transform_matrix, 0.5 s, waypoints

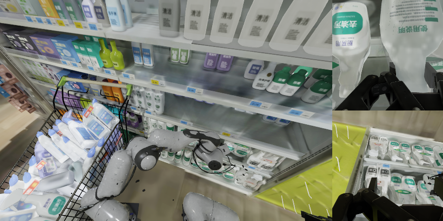R -16 -630 454, 40 -7 -91, 16 99 0, 89. L 476 -425 179, 78 -33 -53, 41 91 3, 48. Camera -88 -55 1134, 68 3 -73, 3 -100 -1
right matrix: -0.903 0.156 0.400 -0.016 0.141 0.988 -0.067 -0.630 -0.406 -0.003 -0.914 0.454; gripper: 0.089
left matrix: -0.478 0.409 0.777 0.476 0.243 0.912 -0.331 -0.425 -0.844 0.030 -0.535 0.179; gripper: 0.048

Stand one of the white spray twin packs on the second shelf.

right matrix: -0.904 0.155 0.399 -0.016 0.140 0.988 -0.066 -0.630 -0.405 -0.004 -0.914 0.454
left matrix: -0.542 0.432 0.721 0.480 0.265 0.902 -0.341 -0.438 -0.798 0.006 -0.603 0.157; gripper: 0.009
